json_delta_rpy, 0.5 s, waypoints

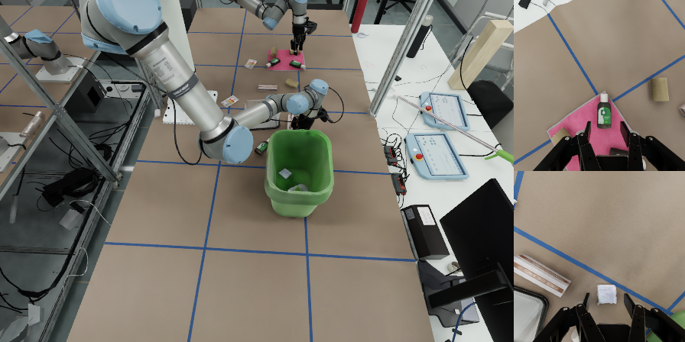R 572 -247 25, -18 -10 -98, 49 -87 0, 71. L 591 404 105, 9 -6 -99, -53 -85 0, 61. Camera 425 -1125 1021, -4 57 -82, 100 5 -1

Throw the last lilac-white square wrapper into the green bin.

{"right": {"position": {"x": -2.7, "y": -2.0, "z": -11.1}, "rotation": {"roll": -0.1, "pitch": 0.1, "yaw": -0.1}}, "left": {"position": {"x": 0.0, "y": 0.0, "z": 0.2}}}
